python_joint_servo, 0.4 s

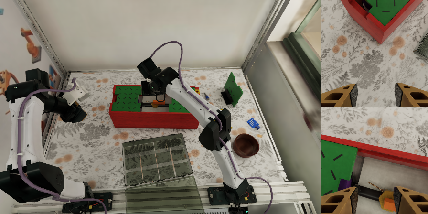R joints 41 130 135 -63 10 30, 441 31 189, 50 19 -84, 17 -98 -12, 39. L joints 14 86 94 -84 25 62, 300 306 248, 32 -38 -87, -77 -64 0, 41. Camera -102 16 879, 54 -3 -84, -5 -100 1
right.servo_j([0.708, 2.273, 2.358, -1.107, 0.180, 0.521])
right.gripper.move(0.039)
left.servo_j([0.247, 1.498, 1.638, -1.466, 0.437, 1.085])
left.gripper.move(0.041)

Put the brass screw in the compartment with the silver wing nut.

right.servo_j([0.687, 2.274, 2.334, -1.068, 0.068, 0.300])
right.gripper.move(0.018)
left.gripper.move(0.040)
